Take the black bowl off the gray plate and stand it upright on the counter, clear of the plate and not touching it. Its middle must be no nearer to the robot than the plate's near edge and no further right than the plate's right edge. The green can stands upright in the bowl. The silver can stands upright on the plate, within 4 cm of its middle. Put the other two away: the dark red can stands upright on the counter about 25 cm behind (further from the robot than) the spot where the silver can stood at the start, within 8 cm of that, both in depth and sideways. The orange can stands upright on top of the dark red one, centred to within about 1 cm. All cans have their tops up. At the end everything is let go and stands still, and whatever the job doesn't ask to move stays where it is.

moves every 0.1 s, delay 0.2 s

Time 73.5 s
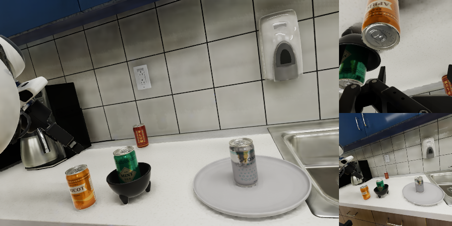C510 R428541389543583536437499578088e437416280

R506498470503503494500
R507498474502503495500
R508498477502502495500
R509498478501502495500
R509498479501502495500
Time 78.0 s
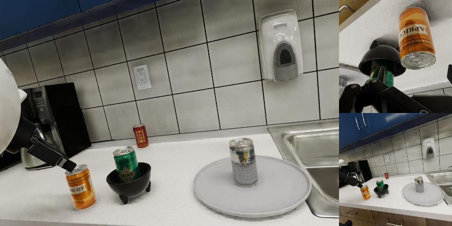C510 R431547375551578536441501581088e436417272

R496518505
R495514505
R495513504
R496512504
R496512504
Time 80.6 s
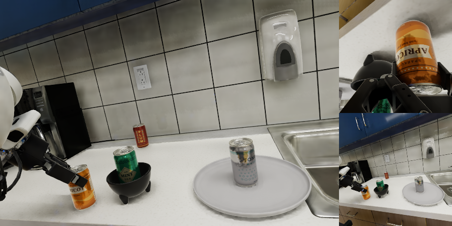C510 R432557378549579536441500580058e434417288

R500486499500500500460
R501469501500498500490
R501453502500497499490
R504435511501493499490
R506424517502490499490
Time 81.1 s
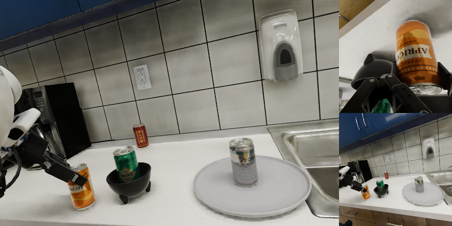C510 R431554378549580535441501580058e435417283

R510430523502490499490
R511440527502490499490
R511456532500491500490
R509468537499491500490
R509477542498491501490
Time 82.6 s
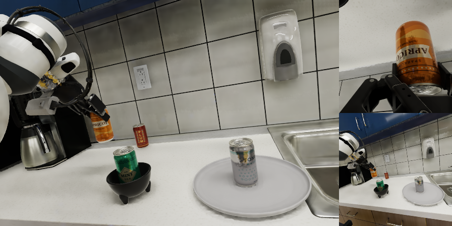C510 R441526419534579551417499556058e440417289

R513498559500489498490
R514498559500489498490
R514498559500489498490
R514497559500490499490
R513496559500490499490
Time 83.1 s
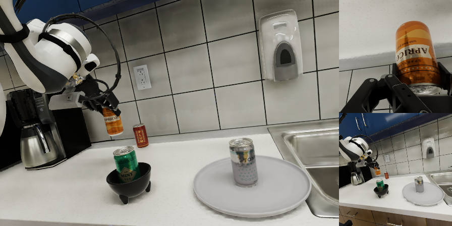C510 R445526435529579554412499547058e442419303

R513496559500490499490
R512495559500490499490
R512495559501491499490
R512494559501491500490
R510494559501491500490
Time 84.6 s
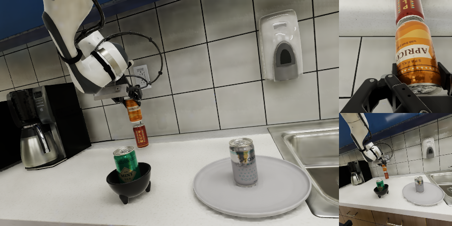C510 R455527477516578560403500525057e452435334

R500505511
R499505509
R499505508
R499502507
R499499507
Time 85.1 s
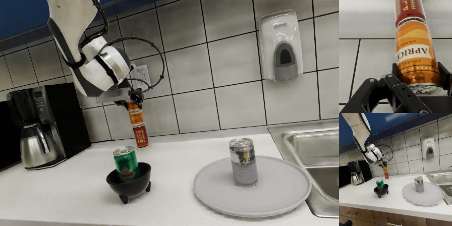C510 R456530479515579560403499526057e453437336

R499496507
R499496506
R499497506
R499498504
R500499502
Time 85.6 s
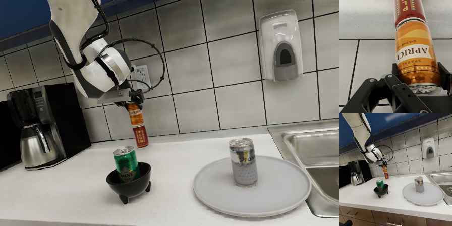C510 R455530480515579560403499525057e453438337

hold
hold
hold
hold
hold
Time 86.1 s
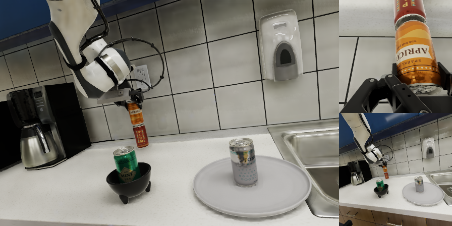C510 R455530481516578560403500524057e452438337

hold
R500503499
R500507499
R500510499
R500511499
R500508500
R500506500
R500505499500500501530
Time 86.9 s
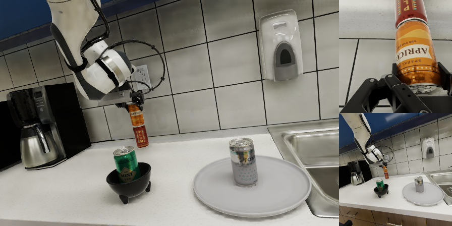C510 R456532481516578560403501524057e452439338

R500505499500500501530
R500505499500500501530
R500504499500500501522
R498499490499500501513
R496493481
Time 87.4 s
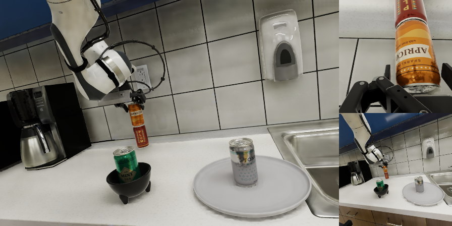C510 R456532481515578560403501524080e452439338

R493484471
R491477460
R490471452
R489469446
R489471445
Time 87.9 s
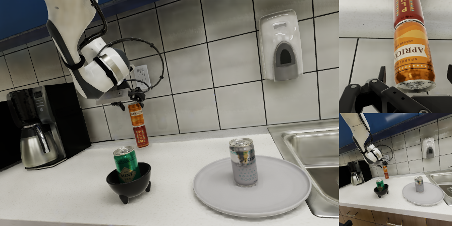C510 R454528477515578561403501523088e451435333

R489474445
R492483455
R495491466
R498498475
R499501482
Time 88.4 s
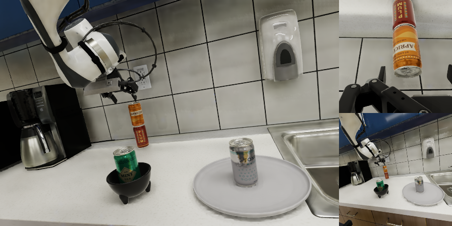C510 R451519466515578561403500524088e449427323

R500502485
R499501487
R499499489
R500498492
R500498495
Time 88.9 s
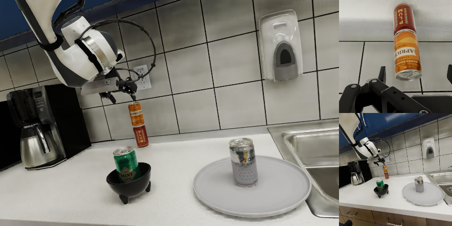C510 R451519462514579560403499524088e448425320

R501499497
R501501500
hold
R501501502
R501501502
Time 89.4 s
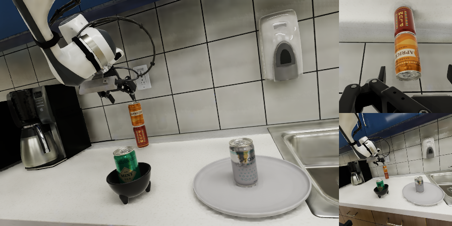C510 R451519460514579560403500524088e448425318

R500501502
R500500502
R500500503
R500500503
R500500503
R499500503
R499500503
R499500503
R499501502
R499501502
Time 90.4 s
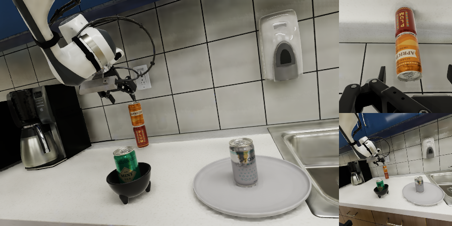C510 R451519460515579559403500524088e448425318

R499502502
R499501501
hold
hold
hold
hold
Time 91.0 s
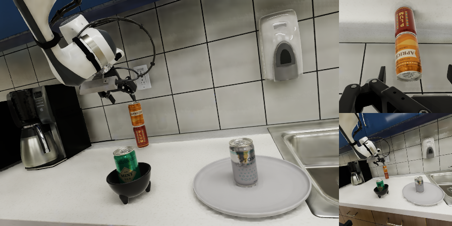C510 R451519461515579559403500524088e448425319

hold
hold
hold
hold
hold
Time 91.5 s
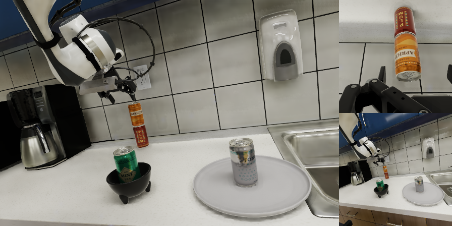C510 R451519461515579559403500524088e448425319

hold
hold
hold
hold
hold
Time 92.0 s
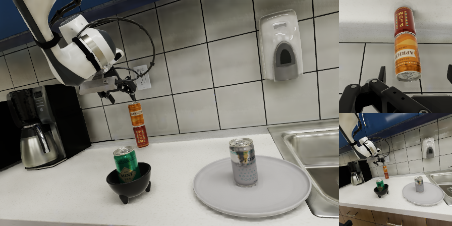C510 R451519461515579559403500524088e448425319

done
